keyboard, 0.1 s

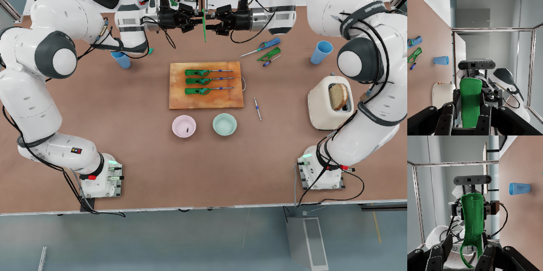R 9 733 755, -100 1 -5, 1 100 -1, 51. L -20 745 793, 100 0 5, 0 -100 0, 33. Camera 1098, -1 94 33, 100 1 0

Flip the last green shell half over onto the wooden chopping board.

L> x33
